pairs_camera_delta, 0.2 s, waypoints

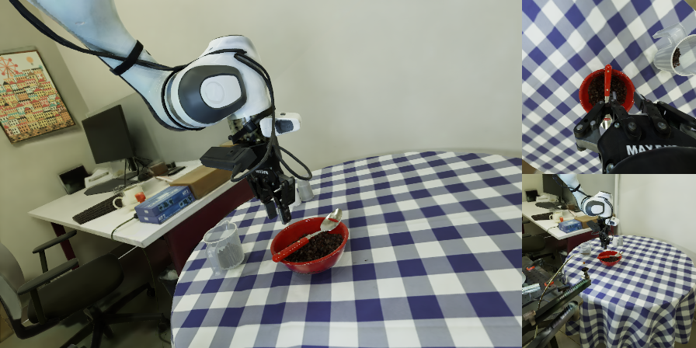R 37 86 593, 25 92 30, -58 -10 81, 38. Camera 382, -31 -90 -30

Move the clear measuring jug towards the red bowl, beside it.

position x=-45 y=+5 z=+8 rotation rx=+0.0 ry=-1.6 rz=-0.6 grip=+1
